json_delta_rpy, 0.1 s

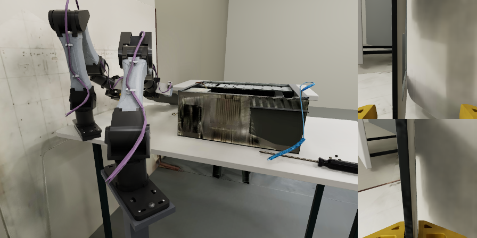R 382 331 96, 69 52 -50, -41 -29 -86, 4. L 248 461 98, 82 20 -53, -45 -34 -83, 56. Camera -134 -599 289, 54 78 -30, 82 -57 0

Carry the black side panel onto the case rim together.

{"right": {"position": {"x": -0.4, "y": 0.3, "z": 0.0}, "grip": 0.00}, "left": {"position": {"x": 2.2, "y": 2.0, "z": -1.6}, "rotation": {"roll": 0.0, "pitch": 0.0, "yaw": 0.1}}}
